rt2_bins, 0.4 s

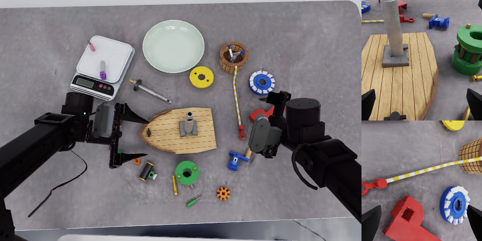R 380 -202 91, 60 25 -76, 80 -15 59, 87. L 322 112 78, -1 -91 -42, -100 1 1, 88. Camera 148 13 748, 32 0 -95, 0 -100 0

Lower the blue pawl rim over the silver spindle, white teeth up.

0 157 97 119 194 159 61 0 128 128 128 128 128 128 0
